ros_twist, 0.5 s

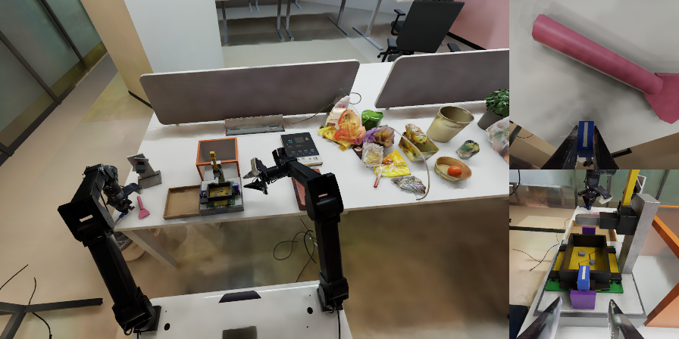R 442 -55 118, -2 95 -31, 100 3 1, 41. L 412 501 22, -12 10 -99, -58 -82 -2, 14. Camera -89 -68 831, 64 -3 -77, -9 -100 -3

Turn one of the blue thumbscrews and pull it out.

right_twist: {linear: {x: -0.003, y: 0.035, z: -0.010}, angular: {x: 0.00, y: 0.00, z: 0.00}}
right_gripper: {position: 0.040}
left_twist: {linear: {x: 0.001, y: -0.001, z: 0.004}, angular: {x: 0.00, y: 0.00, z: 0.00}}
left_gripper: {position: 0.034}
